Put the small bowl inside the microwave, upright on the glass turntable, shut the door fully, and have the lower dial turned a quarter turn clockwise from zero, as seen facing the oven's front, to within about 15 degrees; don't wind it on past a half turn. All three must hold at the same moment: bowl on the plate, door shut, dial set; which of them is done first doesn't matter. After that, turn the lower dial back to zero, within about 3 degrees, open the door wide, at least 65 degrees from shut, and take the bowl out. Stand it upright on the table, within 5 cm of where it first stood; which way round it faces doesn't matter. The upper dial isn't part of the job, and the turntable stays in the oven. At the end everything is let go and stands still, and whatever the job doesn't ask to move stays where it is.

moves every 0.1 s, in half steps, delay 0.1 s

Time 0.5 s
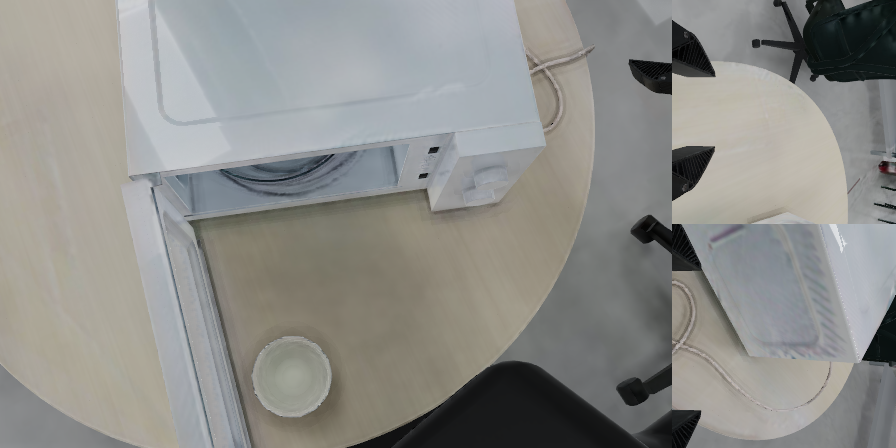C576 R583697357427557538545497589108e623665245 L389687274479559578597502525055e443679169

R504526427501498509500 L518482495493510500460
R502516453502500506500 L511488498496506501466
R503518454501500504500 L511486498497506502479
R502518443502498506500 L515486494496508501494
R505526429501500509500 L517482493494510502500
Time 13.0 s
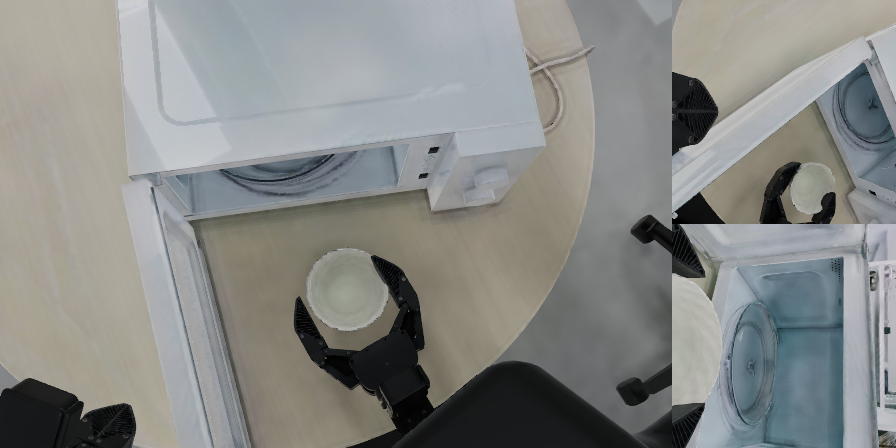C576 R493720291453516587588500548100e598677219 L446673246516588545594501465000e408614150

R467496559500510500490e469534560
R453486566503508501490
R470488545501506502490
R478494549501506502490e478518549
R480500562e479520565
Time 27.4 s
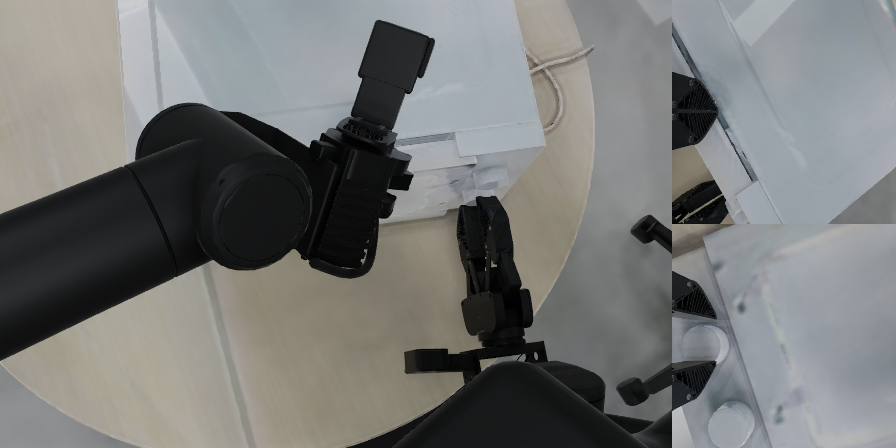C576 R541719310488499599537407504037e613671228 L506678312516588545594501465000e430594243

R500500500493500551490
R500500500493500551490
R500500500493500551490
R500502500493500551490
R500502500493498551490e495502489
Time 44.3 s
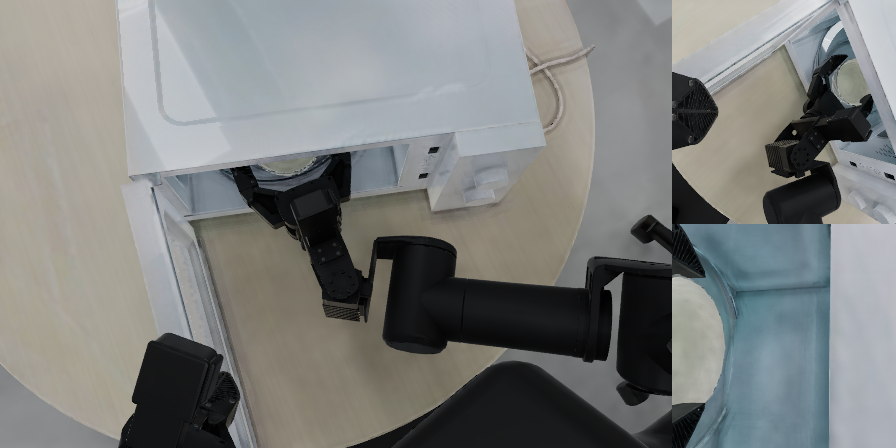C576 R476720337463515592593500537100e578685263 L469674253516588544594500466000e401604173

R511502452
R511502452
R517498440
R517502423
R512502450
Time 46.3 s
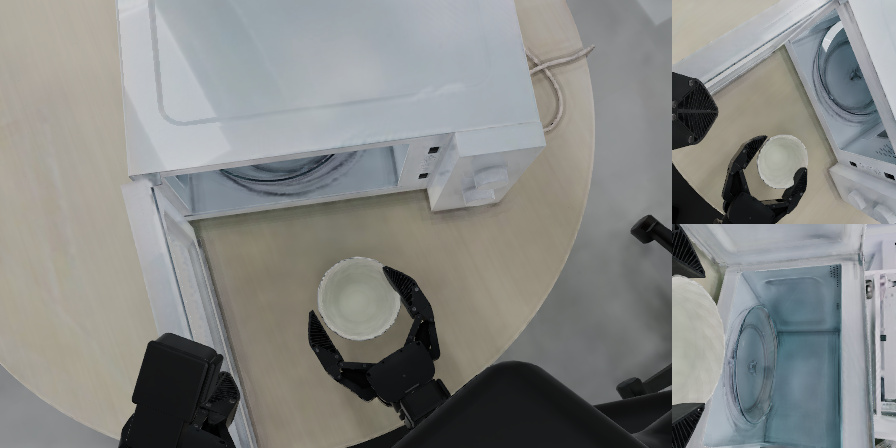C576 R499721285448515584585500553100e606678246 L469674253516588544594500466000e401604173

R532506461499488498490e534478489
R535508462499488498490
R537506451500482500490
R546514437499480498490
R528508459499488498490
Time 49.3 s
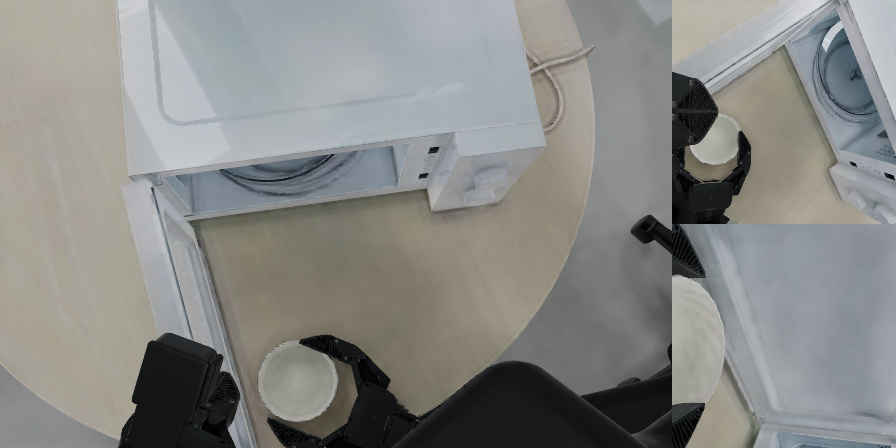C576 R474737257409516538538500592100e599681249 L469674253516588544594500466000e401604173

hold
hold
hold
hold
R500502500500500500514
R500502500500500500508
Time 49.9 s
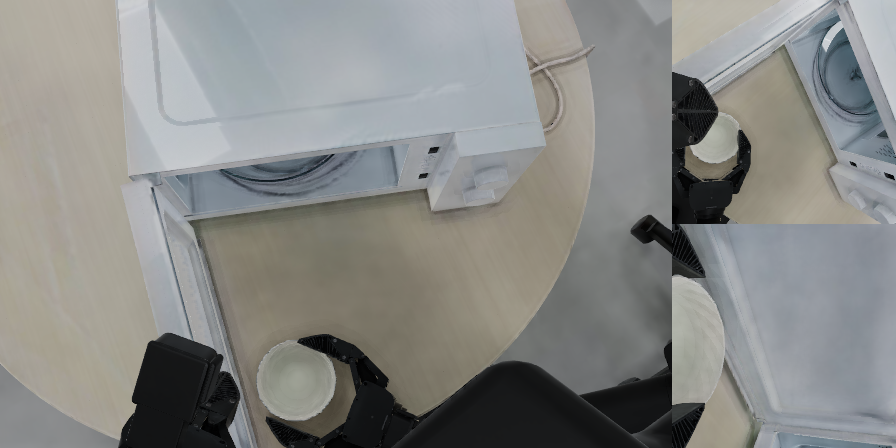C576 R474737258409515538538500592100e599682249 L469674253516588544594500466000e401604173

R500502500500500500507
hold
hold
hold
hold
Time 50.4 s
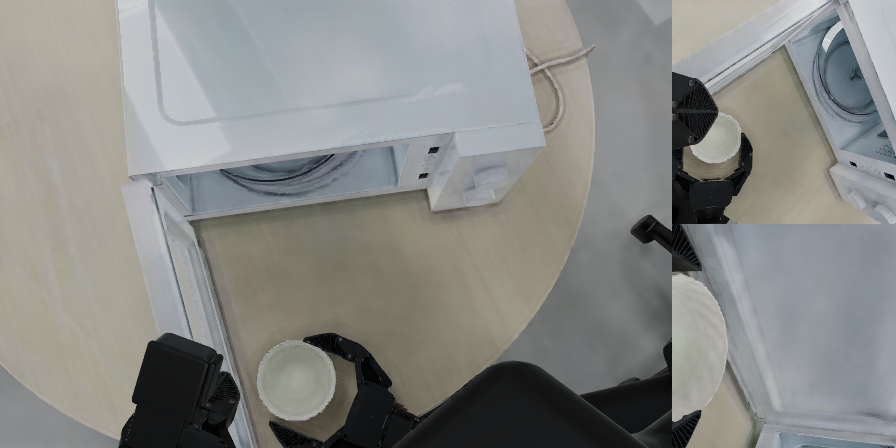C576 R474738258409516538538500592108e599681249 L469674253516588544594500466000e401604173

hold
R528496488
R555492477
R549500476
R546488476
R550474478
R549480476
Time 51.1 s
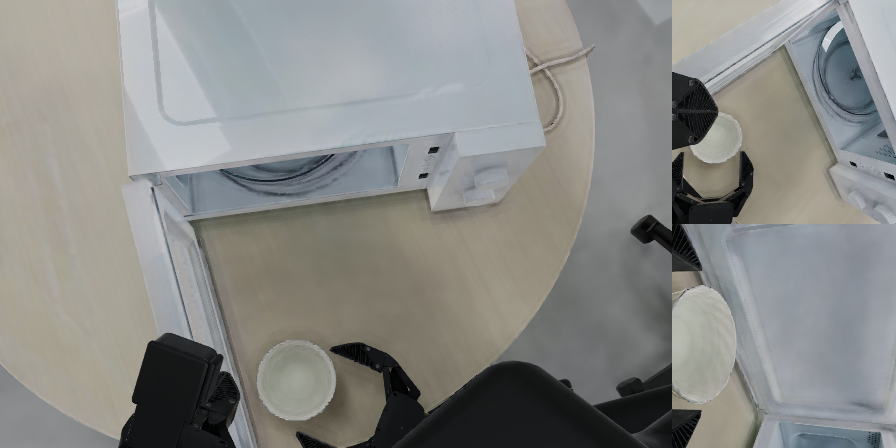C576 R484735254409515538539500592108e606678249 L469674253516588544594500466000e401604173

R546450478
R546416478
R530442484e548462496
R510482490e518486488
R504502502
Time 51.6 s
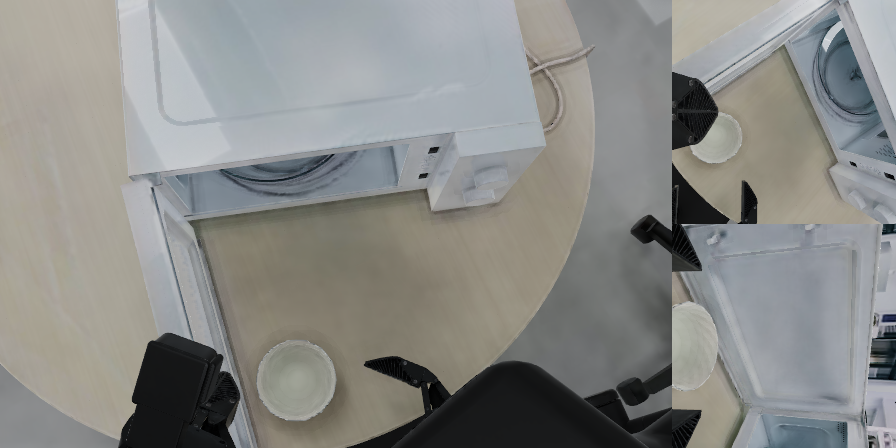C576 R493723249409515537538500593108e617670250 L469674253516588544594500466000e401604173

hold
hold
hold
hold
hold
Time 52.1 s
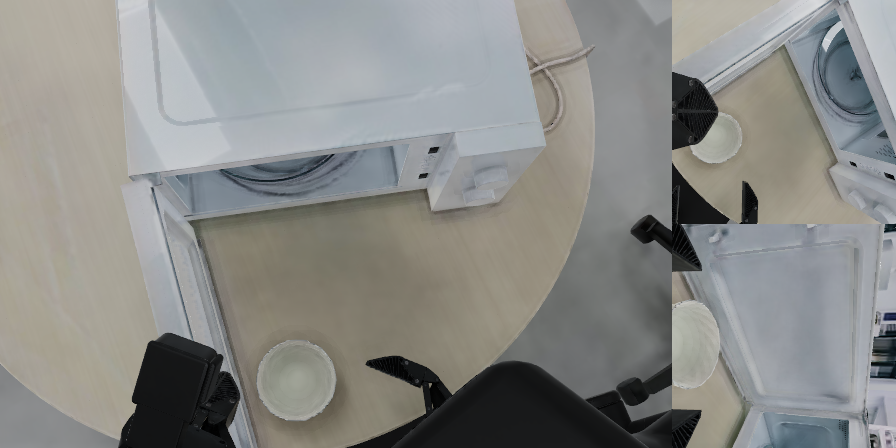C576 R493723250409516538538500592108e618670249 L469674253516588544594500466000e401604173

hold
hold
hold
hold
hold
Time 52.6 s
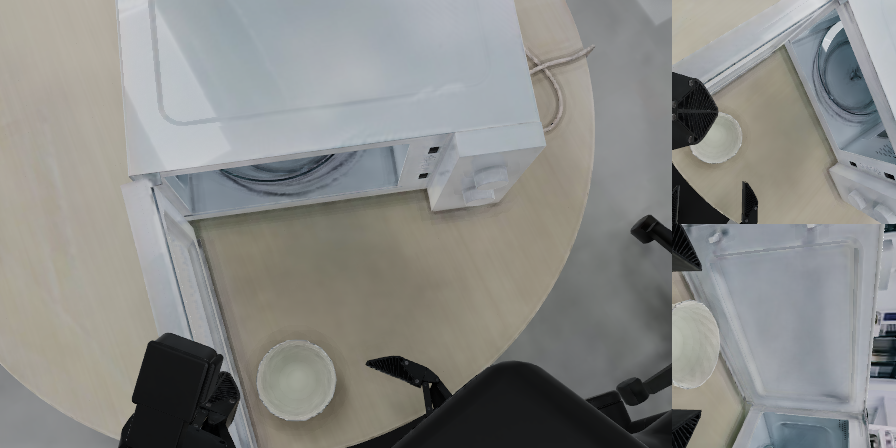C576 R493723250409516538538500592108e618670249 L469674253516588544594500466000e401604173

hold
hold
hold
hold
hold
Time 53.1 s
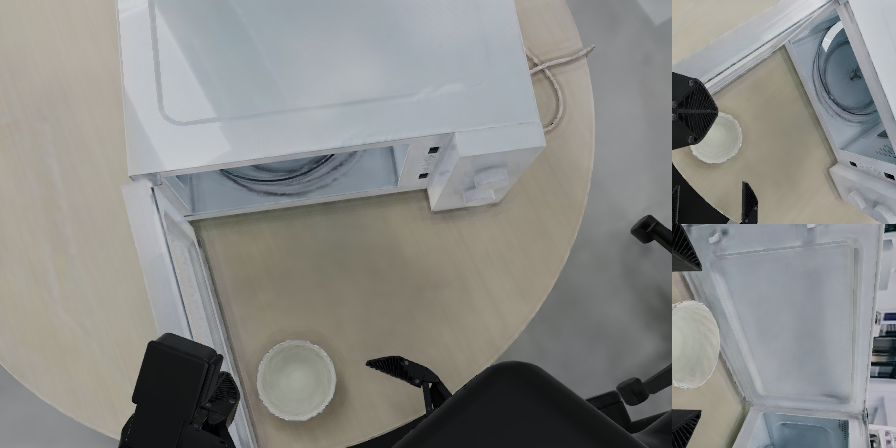C576 R493723250409516538538500592108e618670249 L469674253516588544594500466000e401604173

done
